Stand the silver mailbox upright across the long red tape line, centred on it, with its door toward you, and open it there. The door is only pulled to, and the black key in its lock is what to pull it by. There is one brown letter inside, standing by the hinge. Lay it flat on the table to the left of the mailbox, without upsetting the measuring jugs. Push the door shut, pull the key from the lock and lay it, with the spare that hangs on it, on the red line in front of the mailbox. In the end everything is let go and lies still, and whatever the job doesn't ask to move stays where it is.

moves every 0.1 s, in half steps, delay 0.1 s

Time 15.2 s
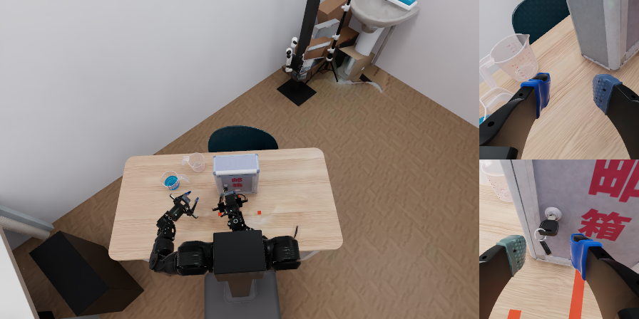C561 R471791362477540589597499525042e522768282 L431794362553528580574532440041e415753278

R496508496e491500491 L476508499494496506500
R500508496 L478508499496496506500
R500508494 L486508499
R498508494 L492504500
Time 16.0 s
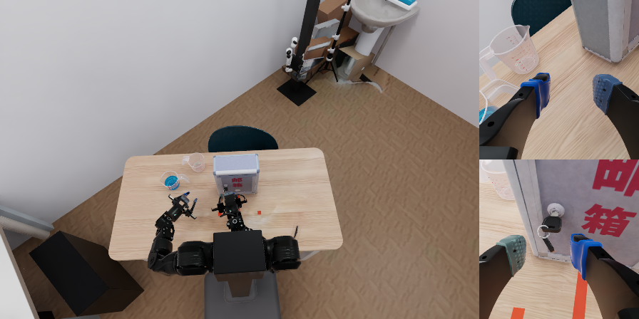C561 R471792362478541589597500524042e520768282 L429796361551532580574532441041e414752279

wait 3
R497504514500504500500
R494508528498508500500
R496506532498508500500
R496498532
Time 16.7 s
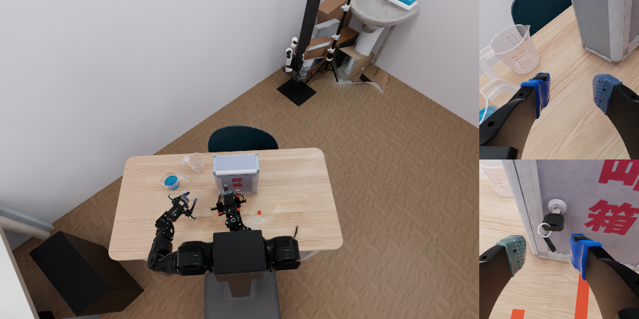C561 R470794364480543588597499523042e518768283 L429796361551532580574532441041e414752279

R498500528
R498500528
R501498518502502502495
R501494510502502502495
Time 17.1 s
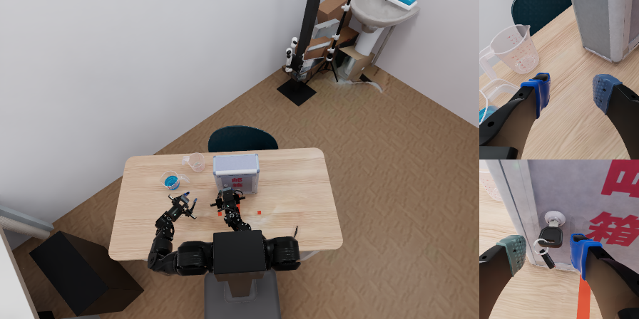C561 R469795368481543588598500521041e516767287 L429796361551532580574532441041e414752279

R502496504500500500495
R500498504500500500495
R502496504500500500495
R502496504500500500495
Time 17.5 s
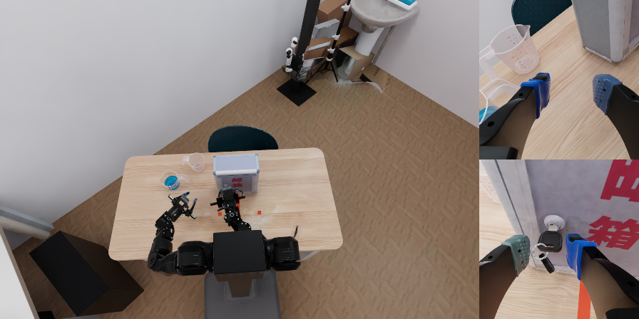C561 R469795369481542589598500521034e516767287 L429796361551532580574532441041e414752279

R502498502500500500495
R502498502502500500495
R500500502500500500495
R500500500500502500495
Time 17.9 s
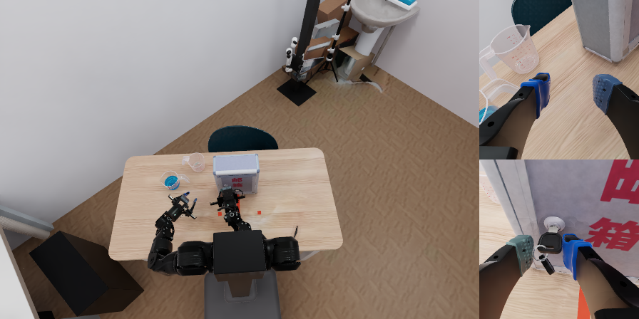C561 R469794369481542589598500521027e516767287 L429796361551532580574532441041e414752279

R500500500500502500495
R500500500500500500495
R498500500500500500495
R498500500500500500495
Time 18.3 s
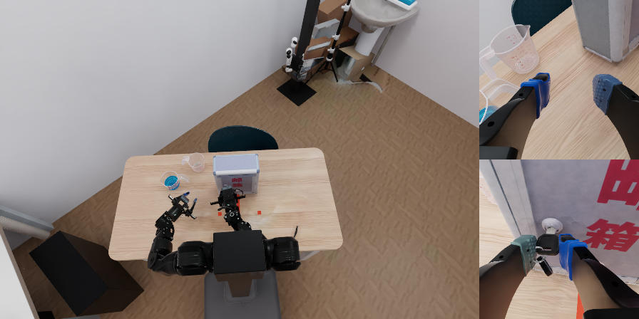C561 R470794369482542589598500520022e516767287 L429796361551532580574532441041e414752279

R498500500500500500495
R498500500500500500495
R501500488500492500508
R501500478500482500500
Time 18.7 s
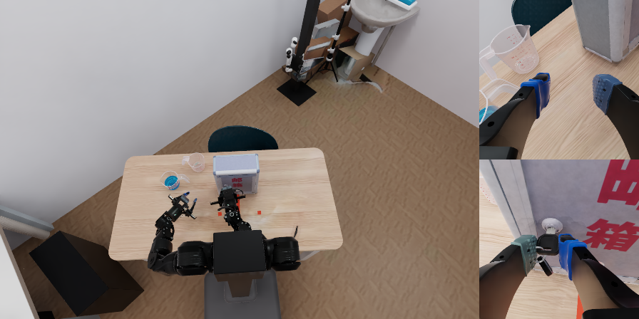C561 R470794369482542589598500520021e517767287 L429796361551532580574532441041e414752279

R508502462502470500500 Le490490503
R515502451502462500500 Le490490505
R523504447502460498500e589496483
R527504448502460496500e589490489
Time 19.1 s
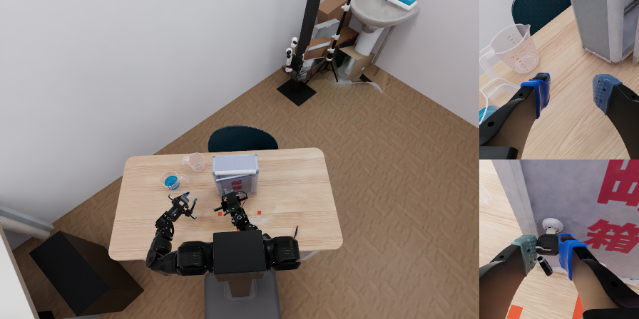C561 R470794362463542583592502540021e525768284 L429796361551532580574532441041e413751279

R531504450504460496500
R535504452502462496500
R539504454502462496500
R543504457502462498500
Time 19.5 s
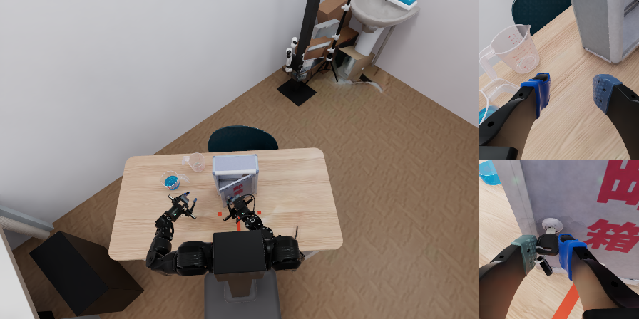C561 R474794354444541572579501561021e539766282 L429796361551532580574532441041e413751279

R546504461502462498500
R548504463500464496500
R550504467500464496500 L530502498496500494500
R552506471502464496500 L560504494493498490500
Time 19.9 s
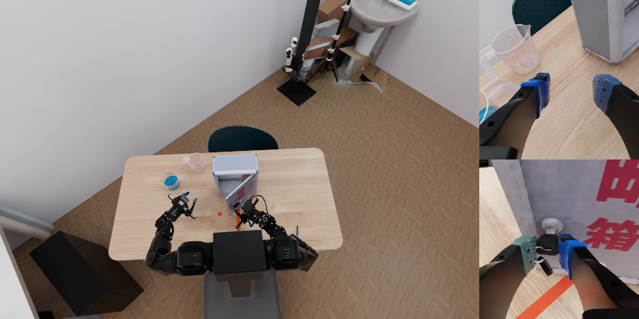C561 R482794345425540553558502581021e552760282 L429796362550532580574532441041e413751279

R539504484502480496500 L555502493495500490500
R539504490502480496500 L559508488493502488500e507506490
R545502487500472498500 L565508490493500488500e510510493
R539502492500480496500 L555506489495504492500
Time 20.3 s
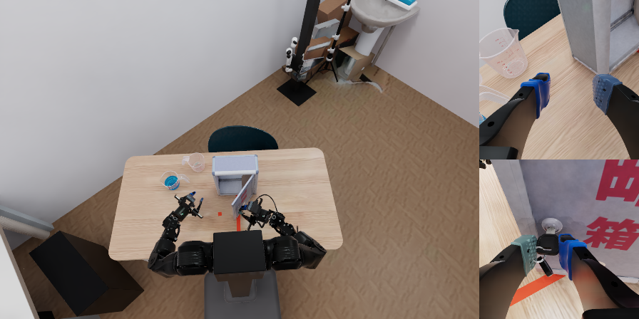C561 R487794341417539540544502590021e557756284 L436796362550532581577526442041e414752278

R540502494502482496500 L557506489493502490500
R549502491502474498500 L567506490491498487500
R540502496502482496500e524468532 L557502491495500488500
R540502500502482496500e522466537 L559506488495502488500
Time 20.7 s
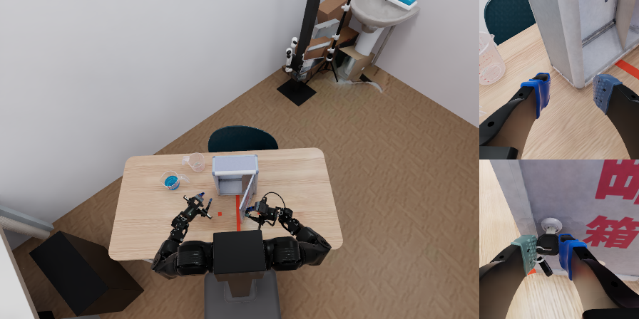C561 R495794338410538523526502597021e562751288 L449797360553532579578518440041e417754276

R550502499502472496500 L567508490493500488500
R544502505502480496500 L557504491495502490500
R539502510502486496500 L555502489495502490500
R540502508502482498500e509466547 L551504491493500492500
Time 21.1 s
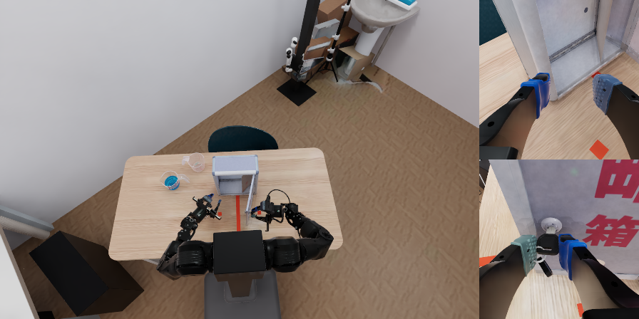C561 R501794337408537509510502599021e564747294 L459798359555532577579511439041e421757276

R544502509502482494500 L557502491493500490500
R531502512504490492500 L538502494496500492500
R521500511504496494500 L530502494496500492500
R518502507502496496500 L526502494496500494500
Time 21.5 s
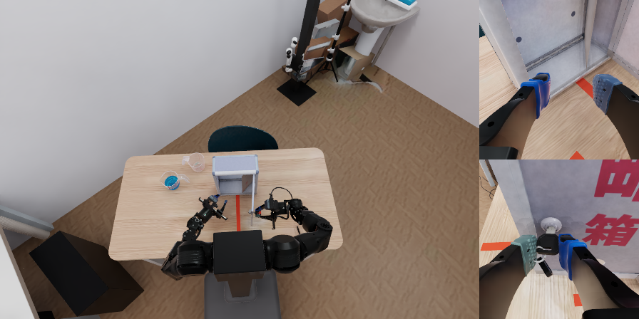C561 R506794337407537499499502600021e564743300 L466798358556532576579506439041e424759276

R518502507 L530502494496500494500
R516502507502498496500 L526502496
R512500507 L524502495
R512500507502498498500 L522500495498500496500
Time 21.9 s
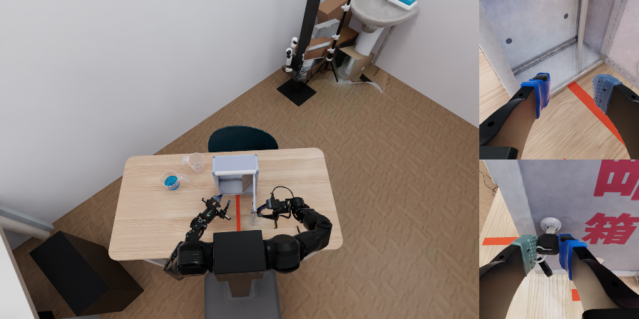C561 R508794337408538496497501600021e564742302 L470799358557531576580503440041e426760276

R512502505 L522500495
R512502507502498498500 L522500495496500496500
R508502504 L516502495
R506502504 L510500495
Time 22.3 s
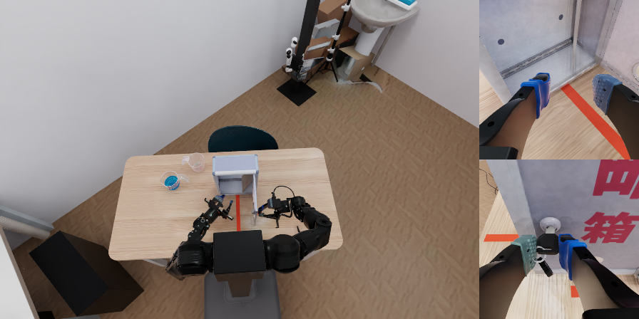C561 R509794337408538495495501600021e564741303 L473799358557532576580501440041e428761276

R504502504 L506500496
R504502504 L506500496
R504502502 L506500496
L506500496
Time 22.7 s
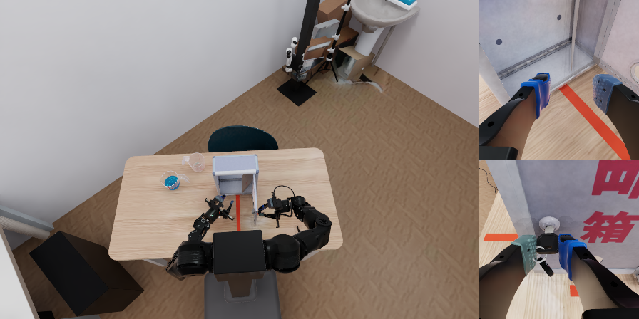C561 R510794338408538495495501600021e564741303 L474799358557532576580500440041e428761276

L504502496
hold
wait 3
L523502519
L544504541500498500500
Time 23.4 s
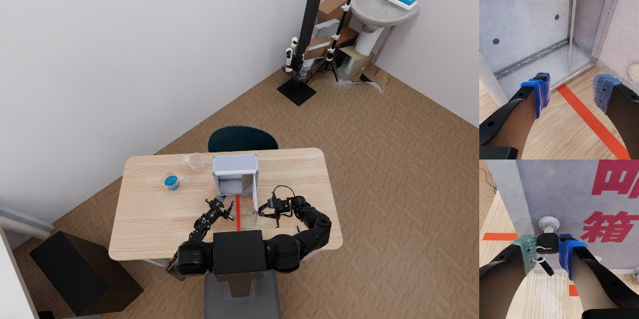C561 R510794338408538495495501600021e564741303 L475799357557532576580499440041e429761276

L538496536
L539490542504498498500
L545500547502496500500
L538498534
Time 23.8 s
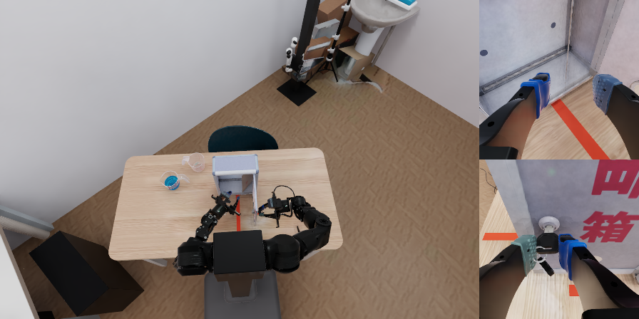C561 R510794338408538495495501600021e564741303 L482800364556532577581499442041e435763281

L536492538
L537498546502496502500
L537496550
L533490544
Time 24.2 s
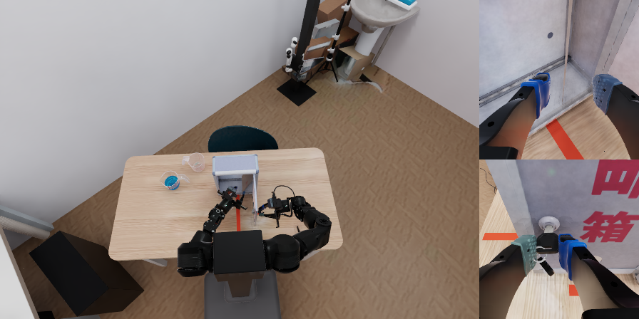C561 R510794338408538495495501600021e564741303 L489801371554532578582499443041e441764288

L520494541
L518496539
L512494527502502500460
L505492512502502500460
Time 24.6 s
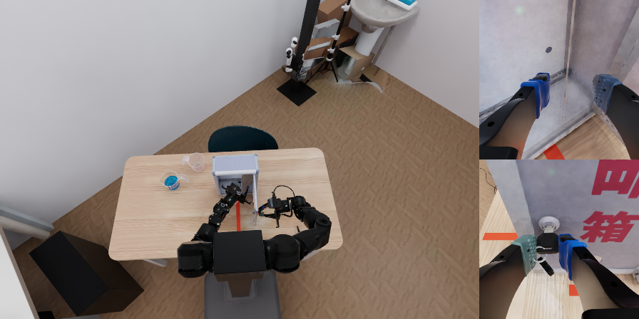C561 R510794338408538495495501600021e564741303 L493801377554532578583499444034e446763295

L502494506502500500474
L500498502502500500494
L498498504
L498498504
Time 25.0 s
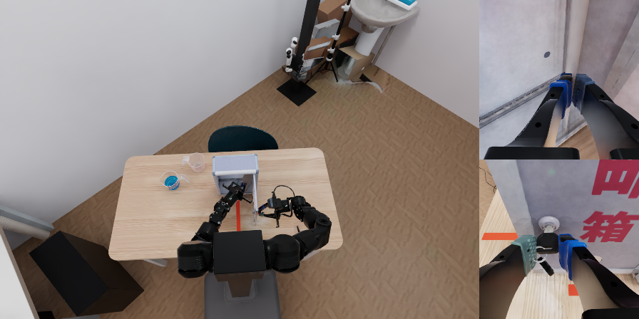C561 R510794338408538495495500600021e564741303 L494801378554531578582499443002e447763296

L498498504
L496480498
L494462494
L488464471e458504467
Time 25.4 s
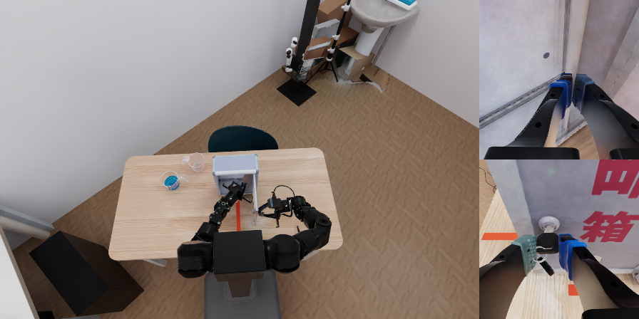C561 R510794338408538495495500600021e564741303 L494800378554532578582499443002e447763296

L477482451e451504455
L462502436
L452510431
L452512439
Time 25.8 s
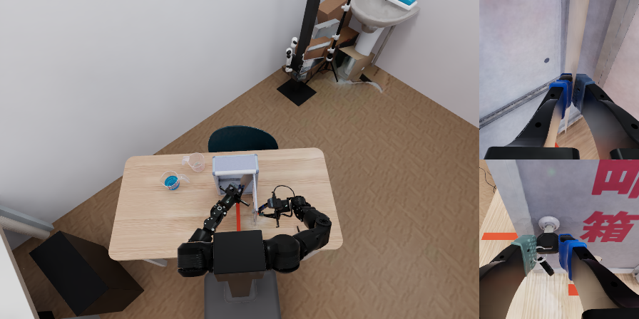C561 R510794338408538495495500600021e564741303 L491792372554529579582500443002e439764289

L450510441
L448508441
L450510441
L465510458
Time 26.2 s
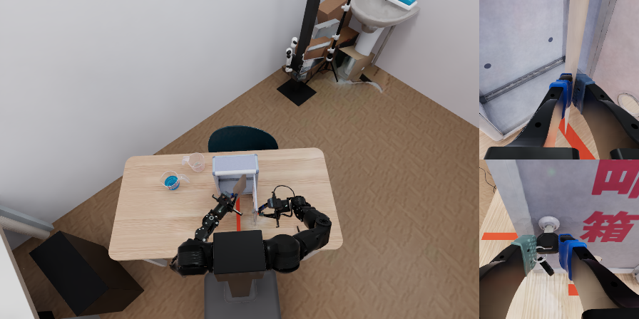C561 R510794338408538495495500600021e564741303 L481793360554530579582500443002e430762278

L472508466
L476502470
L476504470
L480504473
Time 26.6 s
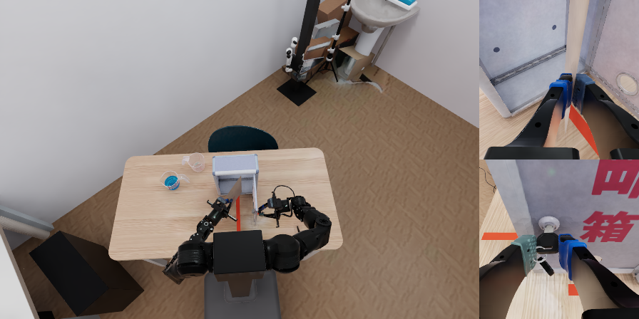C561 R510794338408538495495500600021e564741303 L476793354554531578582500443002e426759272

L483504477
L485504481
L487502483
L487502483
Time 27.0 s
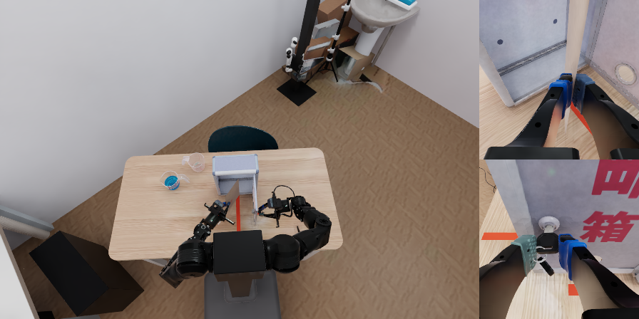C561 R510794338408538495495500600021e564741303 L473794351554531578582500443002e423758269

L487502483
L489502485
L493502490
L496502494
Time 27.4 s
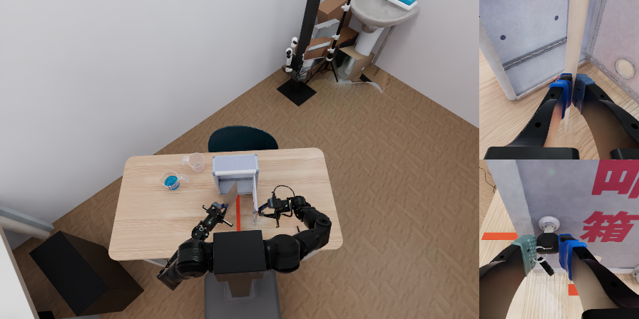C561 R510794338408538495495500600021e564741303 L471794349554531578582500443002e422756268

L498500496
hold
hold
hold
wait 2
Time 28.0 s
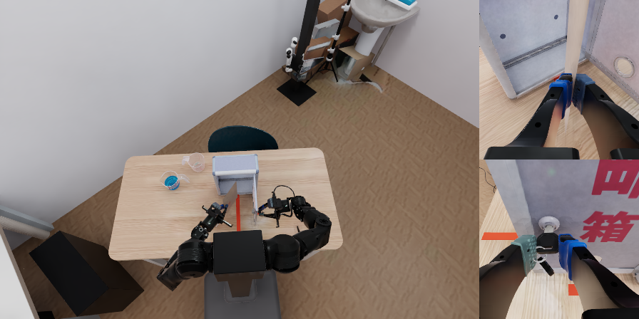C561 R510794338408539495495500600021e564741303 L471794348554531578582500443002e421756267

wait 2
L475500490497500514500
L449500481496498528499
L431500478498496536500
L431502474496498538499
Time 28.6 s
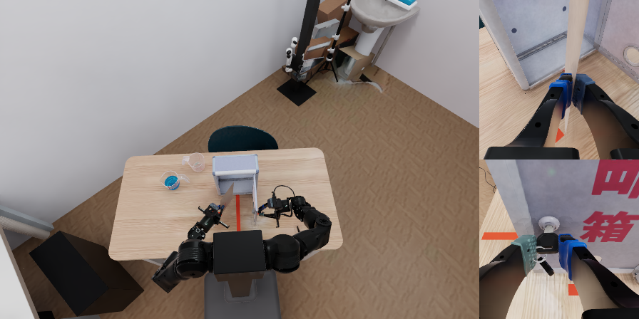C561 R510794338408539495495500600021e564741303 L465793347549538578583508444002e418753265

L431504476496498538500
L433504478498498538499
L437508484496496540499
L440510490496496540499
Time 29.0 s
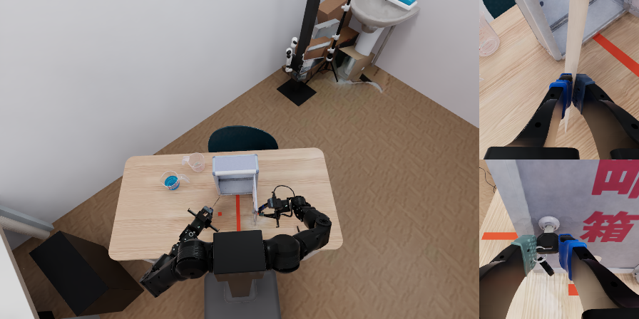C561 R510794338408539495495500600021e564741303 L451794343535551579580528446002e411745263

L448508497498498536499
L452510501498498532499
L454512505498498532500
L453512509498498534499
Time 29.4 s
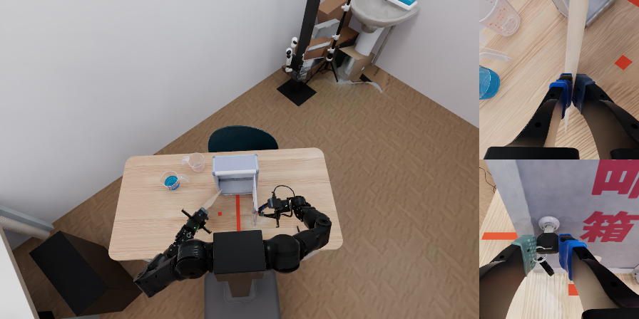C561 R510794338408539495495500600021e564741303 L441796342520560578572545447002e408741263

L453512515498496534499
L453512517500496534499
L457512519500496534499
L459514520500496534499
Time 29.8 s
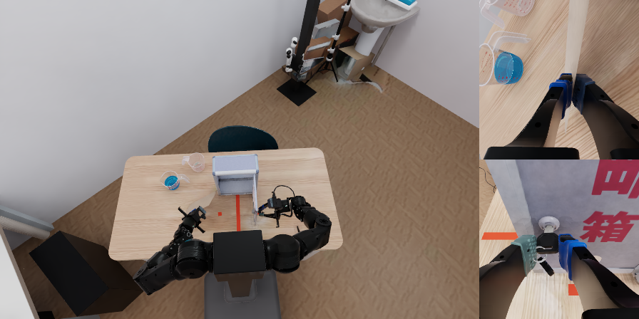C561 R510794338408539495495500600021e564741303 L432798344504564577560560447002e407741265

L466514524500496534500
L472516524498496532499
L482518531500498532499
L486520535500496534499
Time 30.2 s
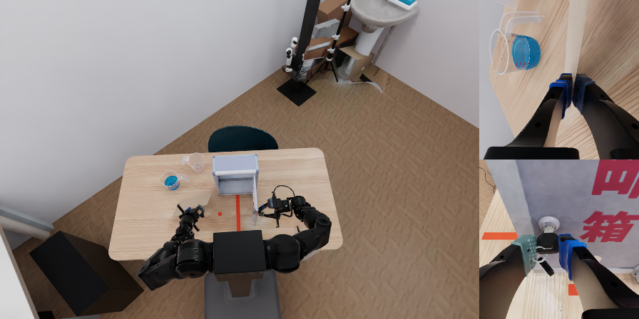C561 R510794338408539495495500600021e564741303 L425802347485564575545572447002e409745269

L498524540500496534499
L505524546500496532499
L513526549500498530500
L517526551500498532499
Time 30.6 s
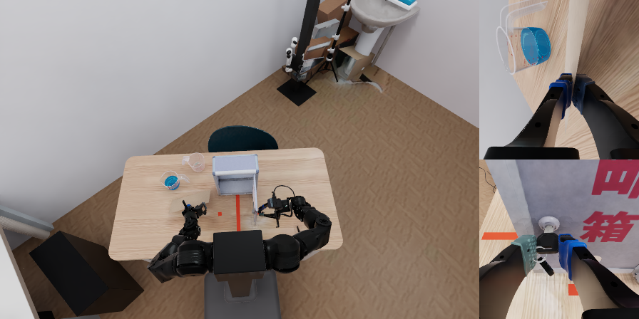C561 R510794338408539495495500600021e564741303 L422807353467560573527580446002e415752275

L519526547500498528499e559540548
L521526547501498524500e559534546
L516526535501498512500
L510524527
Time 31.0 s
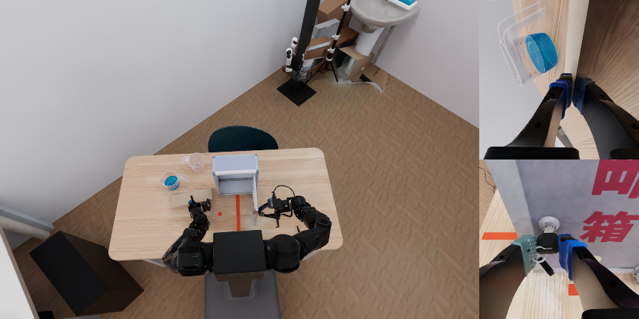C561 R510794338408539495495500600021e564741303 L424813360455554571512583445002e424759283

L507512516502500500520
L505504508500500502520
L508500504500502500514
L506500504
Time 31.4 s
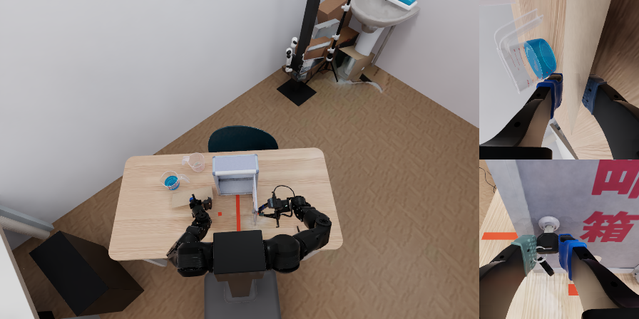C561 R510794338408539495495500600021e564741303 L424816363454553572511583446020e428760286

L504500504
L504498504
L504498502
R490500499500506500500 L504500496502500500520
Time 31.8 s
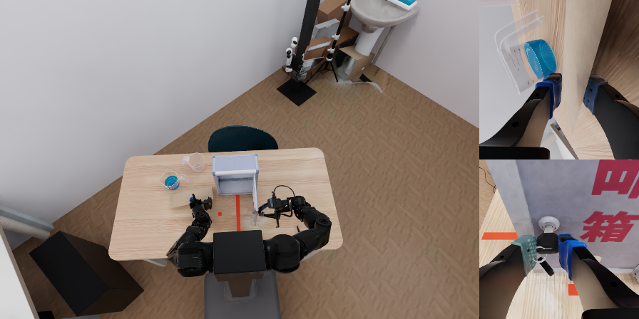C561 R510794338408539495495500600021e564741303 L425816363454553572511583446021e428760286

R480500499500514500500 L503500488500500500520
R464500498500524498500 L505498476500500500511
R454500499500530498500 L506498464
R450500499500532500500 L495492454496502492500
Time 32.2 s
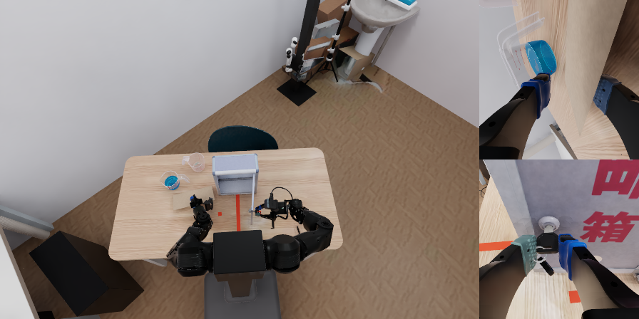C561 R506794338408539504505501600021e565741301 L426815362455552572512584447040e428760285

R450500501498532502500e498520468 L487484449497504480500
R450500505498534500500e494526470 L484482459496504472500
R447500507498536502500 L486484471496504470500
R445500509498534502500 L495486490496506466490
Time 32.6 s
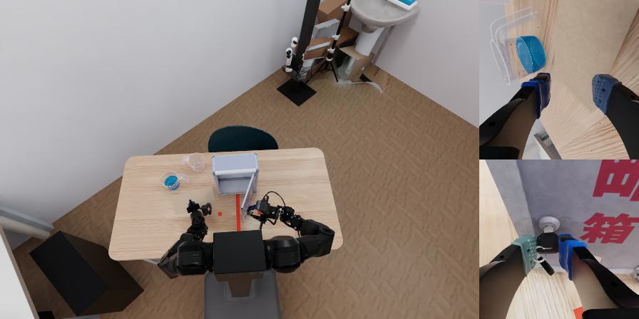C561 R496794340413541528531500595021e565744295 L426812354466560573524580445040e420756277

R445500513498532502500 L500488500496506466490
R447500517498534502500 L502488508498504466487
R447500521498536504500 L505490514498504466492
R450500525498536504500 L505492516498504466489
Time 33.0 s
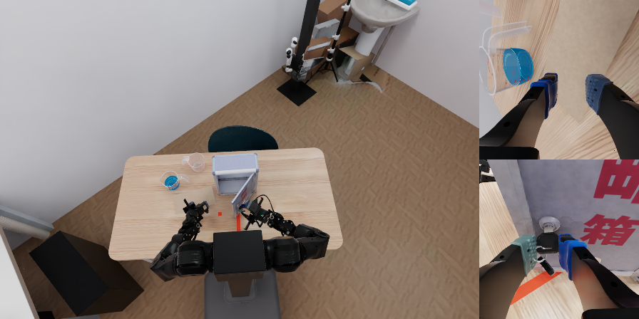C561 R486794344423541549553499585021e561750293 L428810355487568572541570441026e415753275

R452500529498536502500 L507490518498504466492
R454500533496536502500 L505488522498502466489
R458498535496538502500 L509488523498502466492
R461498540498538502500 L513488523500504466487
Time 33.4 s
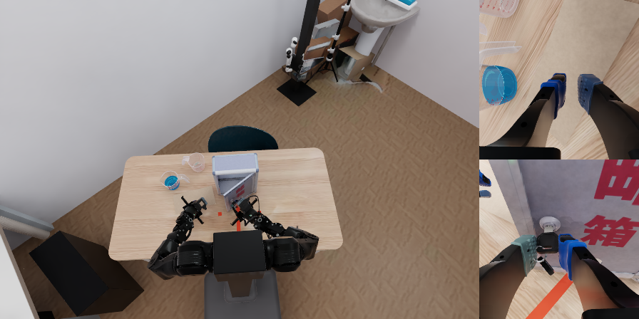C561 R479794351438541567573499568021e552757293 L432809357508571570556555438011e414752277

R463498542498538504500 L515490523500504466491
R467500546498540504500 L521492523498502466500
R471500548498540502500e412530497 L527490524498502464500
R475500551498540502500e408524496 L541492523500504462500
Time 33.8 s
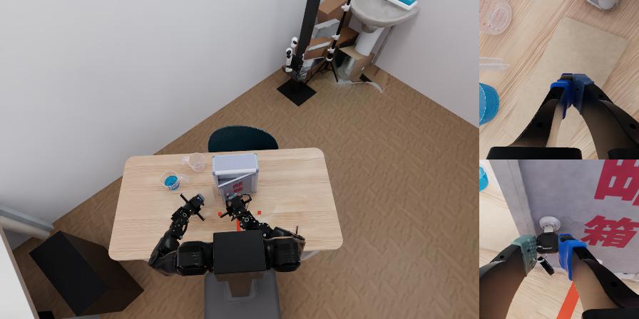C561 R473794359457541581588499547021e540763295 L436808361528568568565538434000e415752280

R479500551498544504500 L547494521500502462500
R482498539496534504500 L555496519498502462500
R484498531496524504500 L561496520498504462500
R489498517498512502500e457504489 L537496514499502478500
